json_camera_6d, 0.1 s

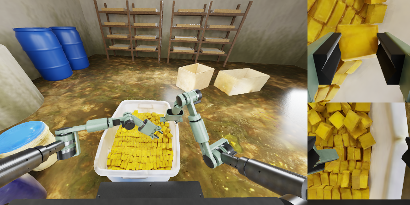R 120 147 773, -1 47 88, 100 1 1, 75. L 45 255 828, 62 52 58, 63 -77 2, 35. Base. Camera 1027, 2 -79 -61
{"right": {"position": [0.120, 0.147, 0.773], "rotation": [0.002, -0.880, 0.475, 1.000, 0.009, 0.011], "gripper": 0.075}, "left": {"position": [0.045, 0.255, 0.828], "rotation": [-0.464, -0.356, 0.811, 0.633, -0.774, 0.023], "gripper": 0.035}, "base": [0.000, 0.000, 0.000]}

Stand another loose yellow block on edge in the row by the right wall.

{"right": {"position": [0.120, 0.147, 0.773], "rotation": [0.002, -0.880, 0.476, 1.000, 0.009, 0.011], "gripper": 0.075}, "left": {"position": [0.039, 0.262, 0.823], "rotation": [-0.580, -0.059, 0.812, 0.492, -0.820, 0.292], "gripper": 0.030}, "base": [0.000, 0.000, 0.000]}
